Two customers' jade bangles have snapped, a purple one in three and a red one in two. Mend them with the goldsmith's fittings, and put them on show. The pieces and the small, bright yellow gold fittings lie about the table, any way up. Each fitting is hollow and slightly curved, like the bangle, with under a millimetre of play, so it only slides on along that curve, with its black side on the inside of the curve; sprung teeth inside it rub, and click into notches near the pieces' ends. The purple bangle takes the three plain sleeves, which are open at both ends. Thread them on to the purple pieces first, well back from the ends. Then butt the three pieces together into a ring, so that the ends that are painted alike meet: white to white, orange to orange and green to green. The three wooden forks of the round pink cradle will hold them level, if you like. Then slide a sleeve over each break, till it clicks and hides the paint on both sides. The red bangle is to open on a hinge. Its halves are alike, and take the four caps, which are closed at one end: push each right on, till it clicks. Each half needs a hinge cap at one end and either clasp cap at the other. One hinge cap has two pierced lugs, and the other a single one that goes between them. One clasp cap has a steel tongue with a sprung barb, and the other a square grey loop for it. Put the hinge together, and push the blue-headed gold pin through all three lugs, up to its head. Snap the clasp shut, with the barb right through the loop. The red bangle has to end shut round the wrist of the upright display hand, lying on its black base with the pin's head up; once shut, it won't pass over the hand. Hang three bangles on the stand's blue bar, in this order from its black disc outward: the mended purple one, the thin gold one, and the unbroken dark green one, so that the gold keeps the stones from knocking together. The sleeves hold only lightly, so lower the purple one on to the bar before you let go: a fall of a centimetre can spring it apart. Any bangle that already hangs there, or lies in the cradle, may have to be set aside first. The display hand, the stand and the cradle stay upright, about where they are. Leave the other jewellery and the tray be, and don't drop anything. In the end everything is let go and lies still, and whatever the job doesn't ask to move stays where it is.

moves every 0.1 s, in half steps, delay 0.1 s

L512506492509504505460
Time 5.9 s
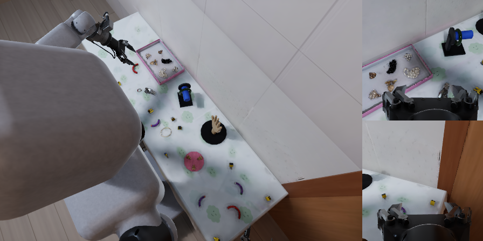C568 R579718224544558568584500445088e458667156 L442718430557582504507500400089e351652349

L523512486516508509460
L532514472519512509460
L531514474519512509462
L532514472518512510474e493484496
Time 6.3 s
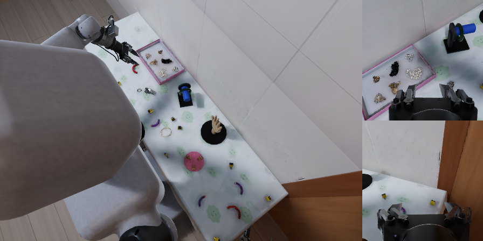C568 R579718224544558568584500445088e458667156 L447721427552584513501514401036e350652348

L534516473518510510486e494480500
L532516472518512510500
L532516472518514510500
L532516475518512510500
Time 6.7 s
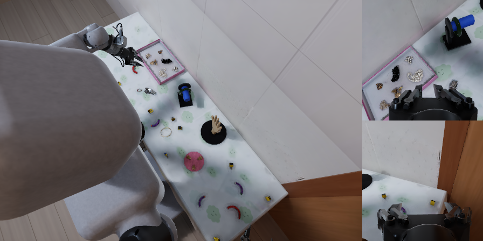C568 R579718224544558568584500445088e458667156 L453724424548585521493528404022e350649348

L534516473518512510500
L534516473516514509500
L534514473516514509500e506476524
L532516478516512509500e508474528
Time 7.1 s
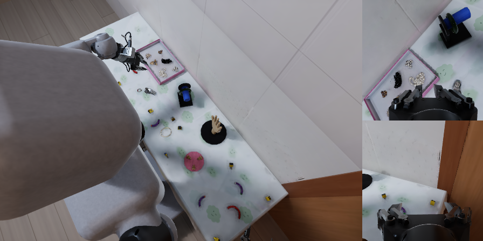C568 R579718224544558568584500445088e458667156 L459726421544585529483540410022e350647351

L534518473516514509500
L532518475516514509500
L532518475515514507500
L534518476513514506500
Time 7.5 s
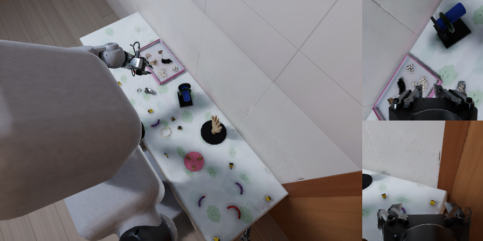C568 R579718224544558568584500445088e458667156 L465729417542583536473550418022e353644357

L532518478513512506500
L534516479515512507500
L534516476515514507500
L534518476515514505500
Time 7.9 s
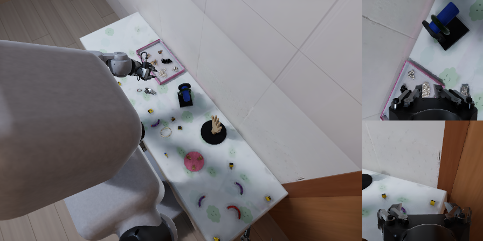C568 R579718224544558568584500445088e458667156 L472733414541581542464557426022e357641365

L530520478515512505500
L530520478515512505500
L531518477515512505500e567432579
L528522477511514502500e589416590
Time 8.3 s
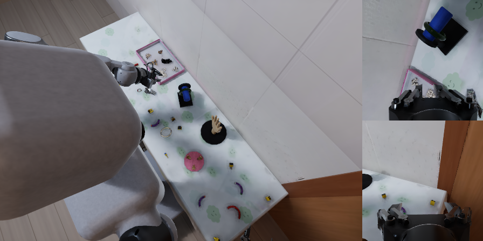C568 R579718224544558568584500445088e458667156 L478735412544576548459564436022e365636374

L516520479506512505500e556460551
L498514490
hold
hold
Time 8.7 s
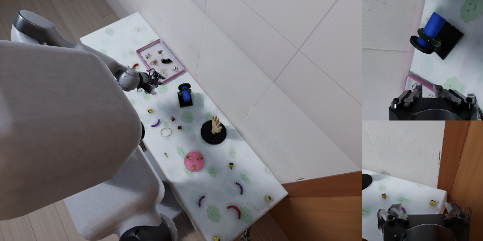C568 R579718224544558568584500445088e458667156 L480738409545576547454565439022e373628382

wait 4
L504484495510512504500
L508466494519524506500
L508460488520528507500
L509460487522528506500
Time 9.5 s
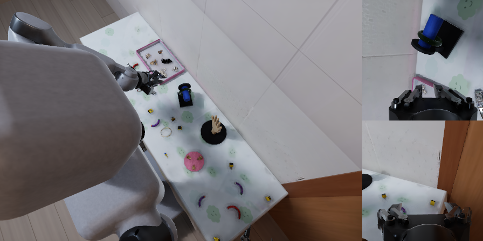C568 R579718224544558568584500445088e458667156 L481733409549572549443569455022e370628380

L508462488522526506500
L507464485520526507500
L508468488523524510500
L508472488526522512500
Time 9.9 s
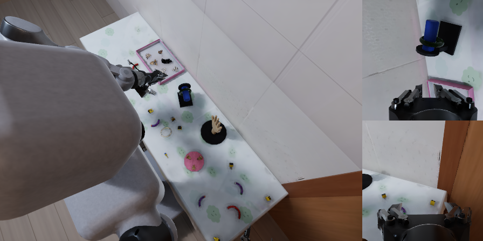C568 R579718224544558568584500445088e458667156 L483725407555566551433571480022e366628376

L510480485527518515500
L510486485529516515500
L512492484529514515500
L512492486529508515500
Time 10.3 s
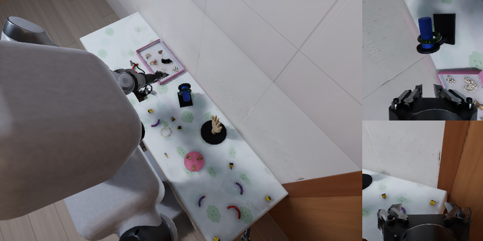C568 R579718224544558568584500445088e458667156 L484722406554560559423564505022e366633376

L519490484529506515500e499600480
L520492480528504514500e513590491
L520496480528498514500
L517500480528494516500
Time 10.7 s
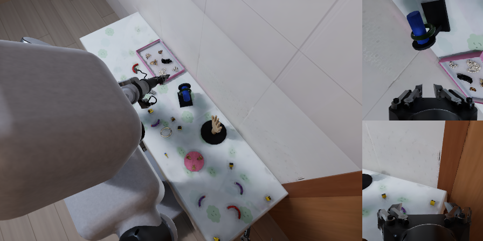C568 R579718224544558568584500445088e458667156 L486720405548551572416550520022e367654370

L519506482525490517500e526664424
L517508483525484514500e534666403
L513512485522476511500
L517516483521476513500
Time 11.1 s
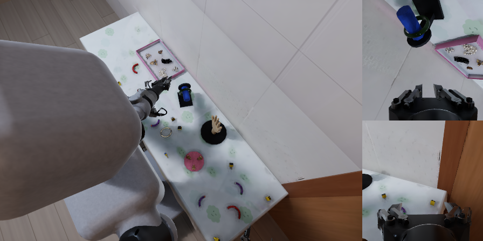C568 R579718224544558568584500445088e458667156 L488720403533539586408535519022e376683355

L520518483513472509500e586624392
L519522482508466507500e594624343
L514528483498462499500
L516534485494462492500
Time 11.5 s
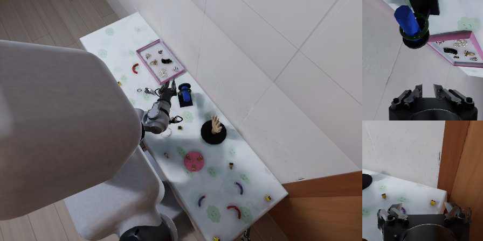C568 R579718224544558568584500445088e458667156 L491723399511534593404529500022e393705332

L516532488489470485500e587544387
L515538486480476480500e565524424
L512534489478484476500
L515532489478492473500
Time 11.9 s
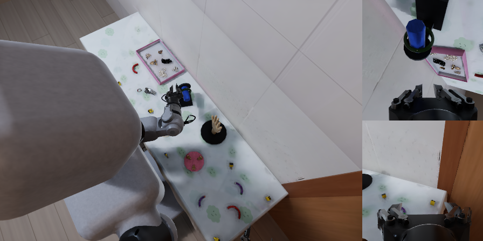C568 R579718224544558568584500445088e458667156 L495731396500544590411540480022e406713315

L511530491483498474500
L509528492487502475500
L507532492490508475500
L504532495491512477500
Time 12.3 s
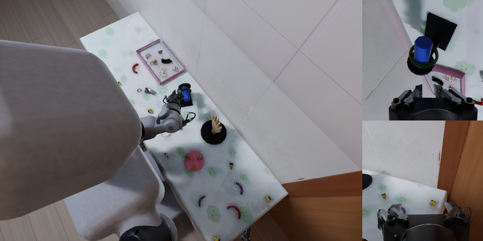C568 R579718224544558568584500445088e458667156 L498738394512553584419554477022e402712313

L501534496493514481500
L501532496496516480500
L501532496496516480500
L498534496496516480500
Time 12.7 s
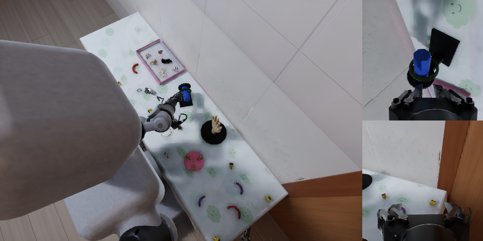C568 R579718224544558568584500445088e458667156 L500745393530554579426565483022e389707315

L501534496496516480500
L497540497494514482500
L496524502497506492500e482490471
L495522503498504496500e495498464
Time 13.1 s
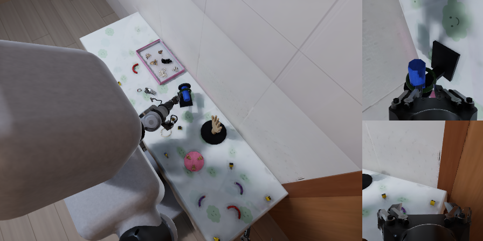C568 R579718224544558568584500445088e458667156 L500752392544552573433573488022e380702316

L506520500498506490500
L497528503498506493500
L499516502
L499512504
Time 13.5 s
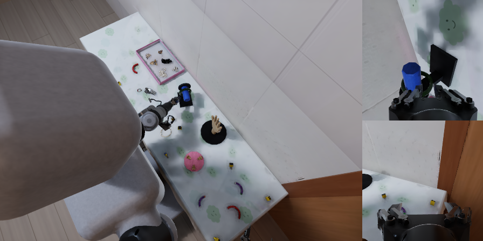C568 R579718224544558568584500445088e458667156 L501755392549550571437577489022e379701313

L505510504e506504490
L505510504e508504488
L503508505500500497500
L505506507
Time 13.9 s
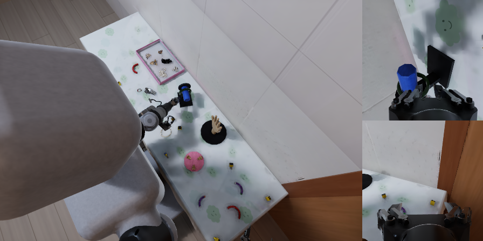C568 R579718224544558568584500445088e458667156 L502757393550550571437577490022e380702312

L503508505
L505506504
L504504501
hold
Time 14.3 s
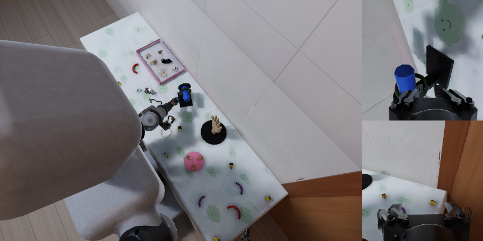C568 R579718224544558568584500445088e458667156 L502759394550550571437577490022e381702312

hold
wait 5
L506502511500500500495
L510506519501500498495
L509504521
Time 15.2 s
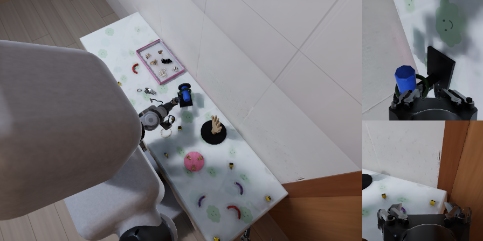C568 R579718224544558568584500445088e458667156 L504759395551549571438578490019e382703313

L505508515
L507506514
L505506512
L502504510
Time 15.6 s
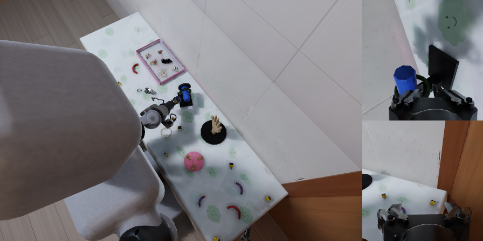C568 R579718224544558568584500445088e458667156 L505761398551549571438578490018e384704314

L501504508
L502504510
L504504511
L505506510
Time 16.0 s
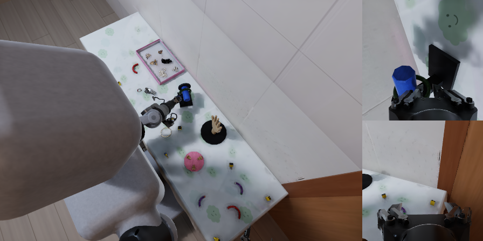C568 R579718224544558568584500445088e458667156 L506761399551549571438578490018e385705315

L502504507
L500500503
L500500503
hold
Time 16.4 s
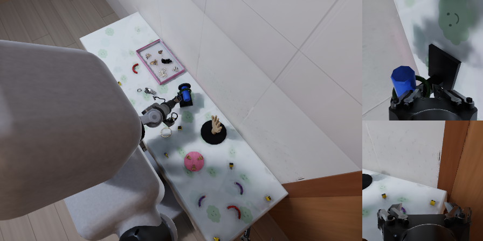C568 R579718224544558568584500445088e458667156 L506762400550549571438578490018e386705315

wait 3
L499498502500498500482
L499498502500498500482
L500500500500500500490
L500500500500500500490
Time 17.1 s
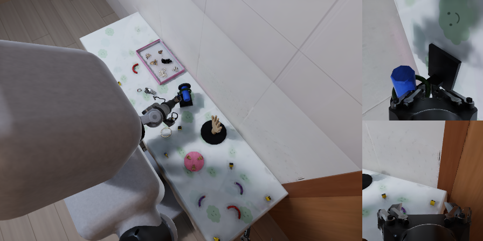C568 R579718224544558568584500445088e458667156 L506762400550549571438578489011e386705315

L500500500500500500490
L496494499
L493486499
L495486488
L498490477
L505496464
L506500460
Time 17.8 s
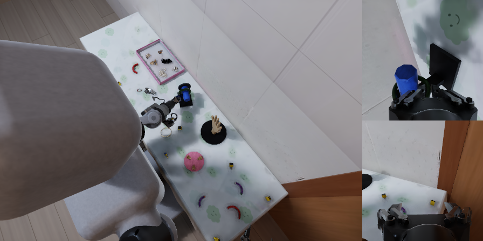C568 R579718224544558568584500445088e458667156 L506760397550549571438578490011e385705313

L507500458
L506500460
L508498460
L507500461
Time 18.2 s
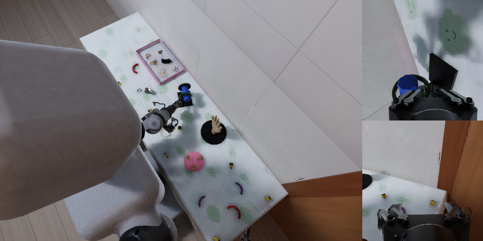C568 R579718224544558568584500445088e458667156 L507760389550549571438578490011e385704310

L507500461
L506500460
L506498463
L506500468
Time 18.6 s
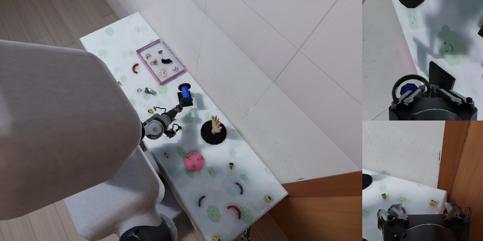C568 R579718224544558568584500445088e458667156 L508760382550549571438578490011e385704306

L504500474
L502500483
L502500486
L503498487
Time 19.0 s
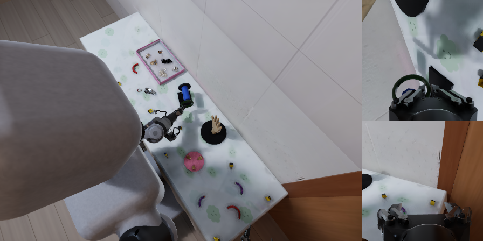C568 R579718224544558568584500445088e458667156 L509760379550549571438578490011e385704304

L503498484
L500498484
L502498486
L502500486
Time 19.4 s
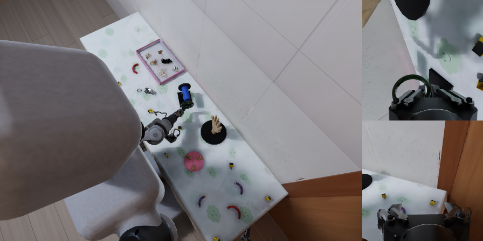C568 R579718224544558568584500445088e458667156 L509760377550549571438578490011e385704303

L501498490
L501500493
L501498496
L500498497
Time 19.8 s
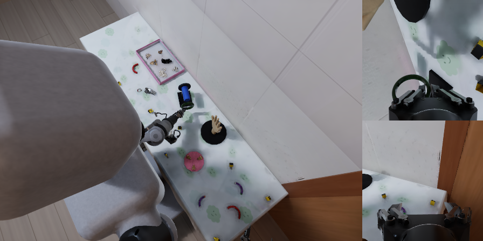C568 R579718224544558568584500445088e458667156 L509760376550549571438578489011e385704304

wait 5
L508496497501502498490e500502506
L531484495500508494490e504506522
L566464494499516489490e512512545
L597438492500522484490e521516571
L619418482501530480490e528516593
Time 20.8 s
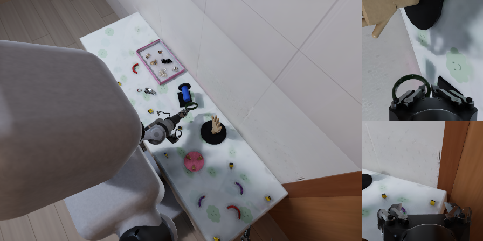C568 R579718224544558568584500445088e458667156 L521754374560547565442582494011e387705312

L631404468501536477490e532510613
L633392456501542477490e538502628
L628382444501548480490e543490640
L613380434503550481490e546474648
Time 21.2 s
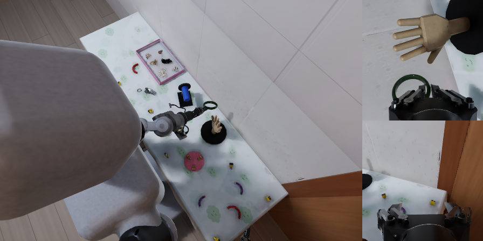C568 R579718224544558568584500445088e458667156 L546735364582538543455589508011e394705336

L593384427505552485490e546454654
L567396423507554492490e543434651
L540408429507552498490e537414646
L513424440506546502490e528396636
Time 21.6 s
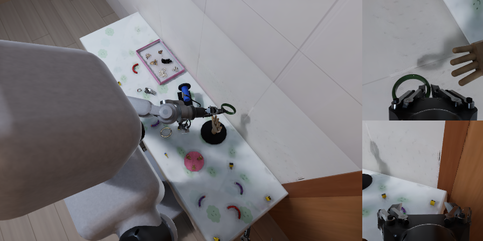C568 R579718224544558568584500445088e458667156 L560716349594533510466591523011e402692366

L490438454505542507490e517382621
L471450469504536511490e504372602
L456456493503528515490e492366583
L445460505500522516490e478366563
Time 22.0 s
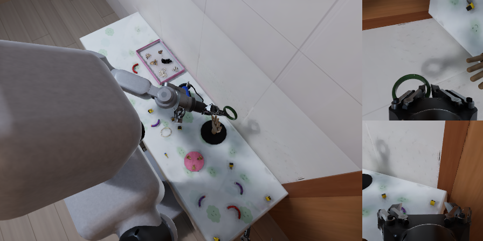C568 R579718224544558568584500445088e458667156 L554707341590541485465588532011e402669387

L440458520498514514490e465370541
L435460526493506515490e455380522
L437454530490502512490e445394505
L443452530489498509490e443410493
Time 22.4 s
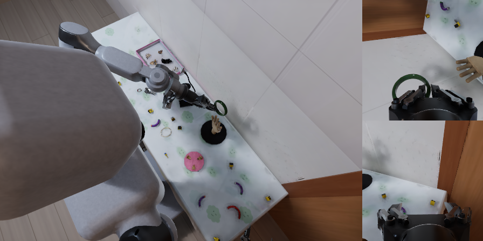C568 R579718224544558568584500445088e458667156 L541699345583550476457586529011e394645393

L450450528489494506490e445424484
L456452520486494504490e447440478
L464456517486494501490e452456477
L474462515490492499490e460468479
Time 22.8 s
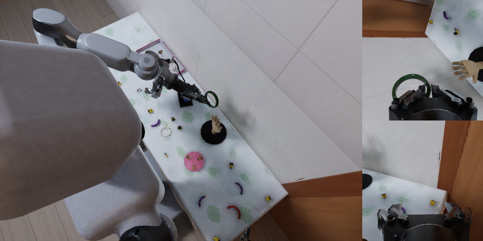C568 R579718224544558568584500445088e458667156 L531690350582551474452586518011e384631390

L482470511493494499490e472478484
L490480505e484488488
L497490503e493496496
L500496500
